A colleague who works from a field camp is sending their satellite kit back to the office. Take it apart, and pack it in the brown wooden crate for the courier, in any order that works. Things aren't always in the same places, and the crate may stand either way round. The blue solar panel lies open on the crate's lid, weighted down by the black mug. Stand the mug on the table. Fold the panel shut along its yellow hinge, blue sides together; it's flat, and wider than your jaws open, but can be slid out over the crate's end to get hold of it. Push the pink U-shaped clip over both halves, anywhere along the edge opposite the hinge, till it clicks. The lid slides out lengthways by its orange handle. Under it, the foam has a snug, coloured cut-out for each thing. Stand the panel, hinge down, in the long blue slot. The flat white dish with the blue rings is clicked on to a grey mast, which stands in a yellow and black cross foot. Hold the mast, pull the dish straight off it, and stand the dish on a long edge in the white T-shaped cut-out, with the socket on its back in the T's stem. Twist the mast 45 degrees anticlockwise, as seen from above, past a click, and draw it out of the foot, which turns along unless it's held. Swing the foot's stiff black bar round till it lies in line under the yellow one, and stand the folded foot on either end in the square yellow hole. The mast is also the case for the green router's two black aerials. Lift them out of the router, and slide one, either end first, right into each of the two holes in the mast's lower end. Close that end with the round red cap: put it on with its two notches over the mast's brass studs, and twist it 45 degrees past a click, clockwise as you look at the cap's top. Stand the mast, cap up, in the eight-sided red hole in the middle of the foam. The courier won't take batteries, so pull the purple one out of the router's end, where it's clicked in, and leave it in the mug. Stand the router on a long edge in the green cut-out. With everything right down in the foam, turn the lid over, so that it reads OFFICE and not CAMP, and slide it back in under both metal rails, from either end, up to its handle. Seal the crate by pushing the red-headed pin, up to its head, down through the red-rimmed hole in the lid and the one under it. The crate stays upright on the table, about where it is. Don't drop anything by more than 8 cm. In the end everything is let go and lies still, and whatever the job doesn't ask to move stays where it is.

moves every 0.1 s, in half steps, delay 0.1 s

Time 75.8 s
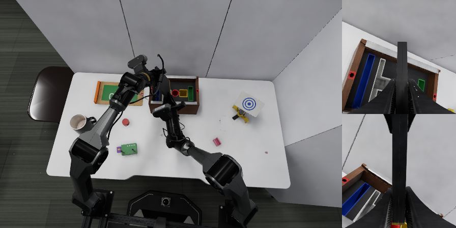C568 R496697353485506599585449516012 L485684367531574560585450518012

R500502500500500500514
R500500500500500500510
R500508498 L502492500
R500510498 L502492502
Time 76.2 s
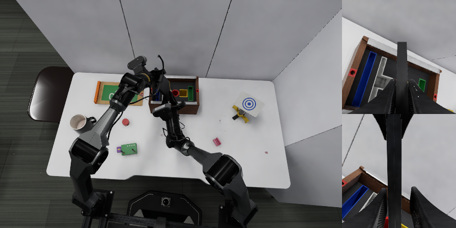C568 R496696353485504599585449515024 L485685367530575559584450521012

R500510498 L500492502
R500508478 L500492502
R503508458 L500492502
R514500449496494498500 L502492502
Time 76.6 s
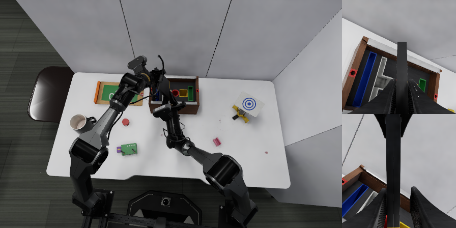C568 R496696352485505599584448516024 L485685367530575559584450520012

R524490446494492498500 L502494502
R549486456490484495500 L500496500
R563488463485476489500
R592506465474472480500 L498506504508508523490
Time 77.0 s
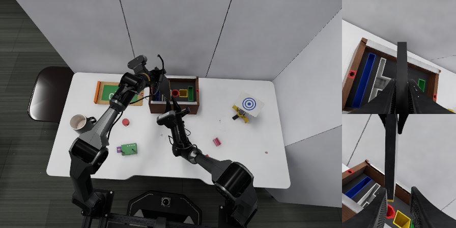C568 R501693343478509597582447523024 L485685367530574560585450519012

R611522460468470470500 L498510506516514549490
R628544446461476463500 L497510510523516566490
R637560434459482459500 L499510508525516572490
R637570422459490457500 L499506508525514568490
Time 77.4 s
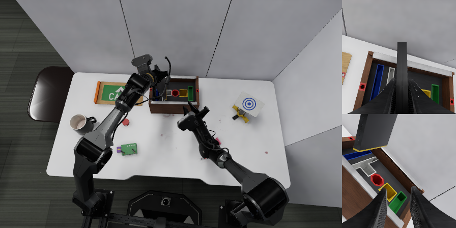C568 R520695336467528590567440543024 L484685369517574565595470508012

R636574416459496457500 L497500510525510562490
R634576412461500459500 L495500510522508553490
R634574408461506459500 L497504508519506545490
R633572404461512461500 L496520504512502529490
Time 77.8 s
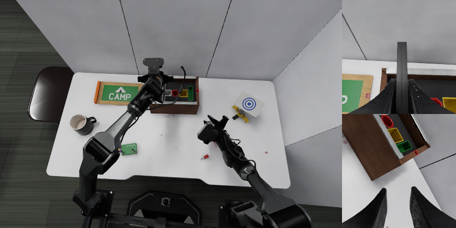C568 R543704323475552581550435557024 L485684371500566575600501499012

R631570400461514461500 L494540500505500518490
R587550429474510474500 L496538500501498508490
R543530461485504485500 L500526500
R515514485494502494500 L500510500
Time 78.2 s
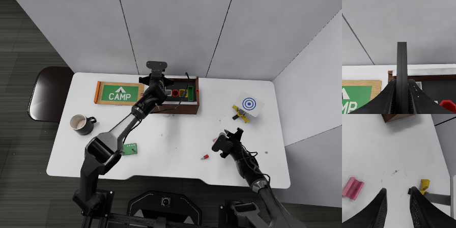C568 R560713310490568572542437565024 L484688371495564577599510498012

R507510491496504498500 L500506498
R506510494494504500500 L500506498
R505510492494504500500 L500506498
R504508494 L500506498
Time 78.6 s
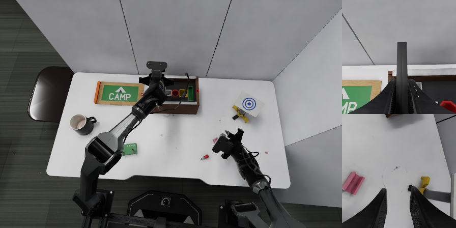C568 R561713309491569572541437566024 L484688372495563577599510498012

R504506496 L500506498
R502504498 L500506498
hold
hold
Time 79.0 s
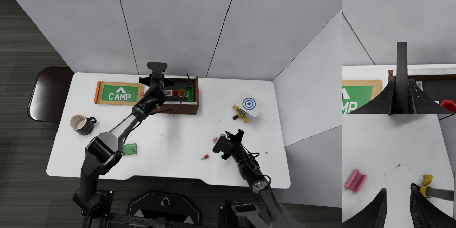C568 R562714309492570571542438566024 L484689371494563577599511498012

hold
hold
L500506498
L500512498498500502490
L502514498
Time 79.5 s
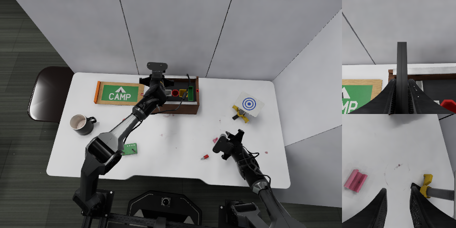C568 R562714309492570571542438566024 L484690371494564577599512498012

L502514498
L502516500
L502516500
L502514500
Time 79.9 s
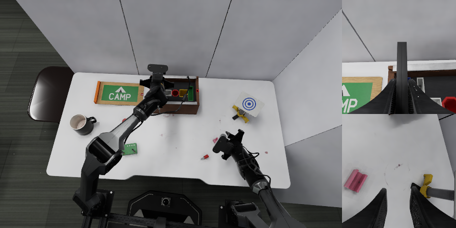C568 R562714309492570571542438566024 L484693371493564576599513498012

L504514500
L504514500502502500490
L502514502
L502516502
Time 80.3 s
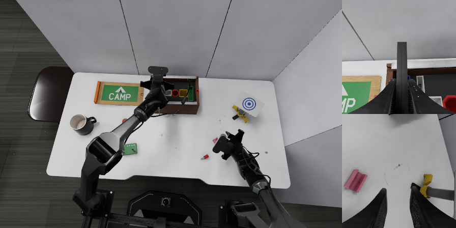C568 R562714309492570571542438566024 L484695371493564577599513498012

L502514500
L502516500
L502516500
L502512500
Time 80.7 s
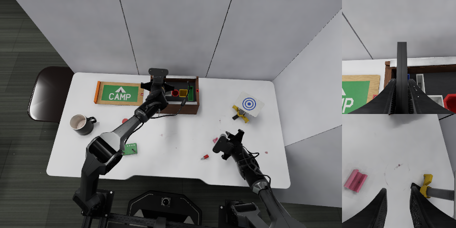C568 R562714309492570571542438566024 L484698370494564577599513498012

L502512502
L502514502
L502516502
L500518502
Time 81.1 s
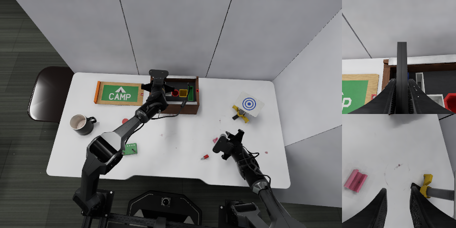C568 R562714309492570571542438566024 L484700371494563577599513498012

L500518502
L500522502
L498526502
L500500500500500500490
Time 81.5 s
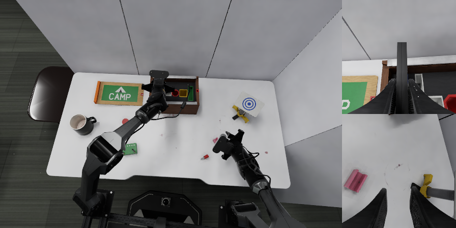C568 R562714309492570571541438566024 L485701371494562578599513497012

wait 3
L504506500
L510506499
L514508497
L516508497
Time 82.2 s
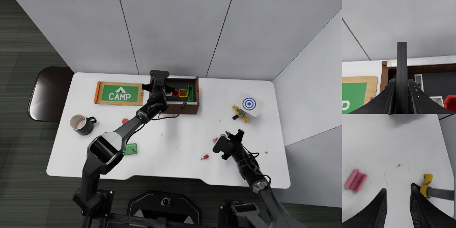C568 R562714309492570571541438566024 L485701371494562579599513497012

L516508497498498498490
L514506497
L510506493498498496490
L507508489
